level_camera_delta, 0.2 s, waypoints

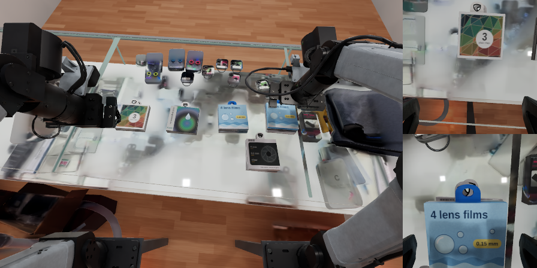R 259 488 348, 0 97 25, 100 2 -8, 98. L -253 401 250, 1 93 36, 100 -1 -1, 97. Camera 559, 0 89 46, 100 0 0

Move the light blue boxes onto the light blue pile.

R497512492497500499501 L496494490499501502501
